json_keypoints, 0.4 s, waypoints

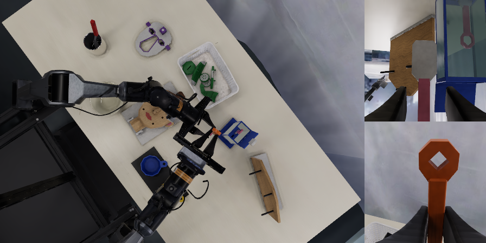R 423 -179 341, 95 29 -13, 29 -96 0, 12. L 427 -169 191, 26 -81 -53, 95 30 0, 30. Camera 348 -131 1175, 3 3 -100, 80 -60 0
{"right": {"points": [309.1, -213.8, 357.0, 418.5, -164.4, 341.4, 427.6, -194.6, 341.4]}, "left": {"points": [396.7, -71.9, 254.1, 451.4, -161.8, 191.1, 403.4, -176.9, 191.1]}}

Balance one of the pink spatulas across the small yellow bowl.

{"right": {"points": [309.1, -213.9, 357.2, 420.1, -170.0, 341.6, 425.9, -189.2, 341.6]}, "left": {"points": [398.5, -80.6, 248.9, 453.3, -170.5, 185.9, 405.1, -185.6, 186.0]}}
